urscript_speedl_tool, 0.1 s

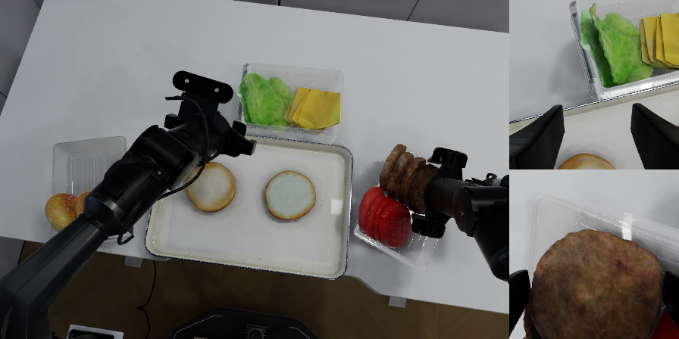R 316 710 189, 8 93 36, -26 37 -89, 100. L -52 618 278, 26 79 55, 93 -6 -35, 51. Camera 755, 0 95 31, 100 0 0

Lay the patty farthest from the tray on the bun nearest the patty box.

speedl(in_tool([0.000, 0.000, 0.000, 0.00, 0.00, 0.00]), a=5) # right
rq_move(0) # right
speedl(in_tool([0.035, -0.009, 0.033, -0.07, 0.04, -0.31]), a=5) # left
rq_move(123) # left
